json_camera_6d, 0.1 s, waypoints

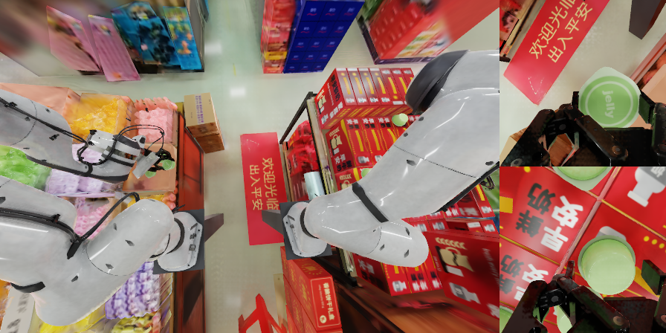R 780 -63 767, -5 26 96, -57 -80 19, 80. L -460 -12 849, 36 28 89, -71 70 7, 68. Camera 1094, 5 -25 -97
{"right": {"position": [0.780, -0.063, 0.767], "rotation": [-0.820, 0.540, -0.190, -0.571, -0.799, 0.188], "gripper": 0.080}, "left": {"position": [-0.460, -0.012, 0.849], "rotation": [0.606, 0.656, -0.450, -0.708, 0.702, 0.071], "gripper": 0.068}}

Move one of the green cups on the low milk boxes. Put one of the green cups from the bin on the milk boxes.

{"right": {"position": [0.779, -0.063, 0.765], "rotation": [-0.813, 0.550, -0.190, -0.580, -0.794, 0.182], "gripper": 0.086}, "left": {"position": [-0.443, -0.016, 0.841], "rotation": [0.626, 0.621, -0.472, -0.664, 0.741, 0.096], "gripper": 0.029}}
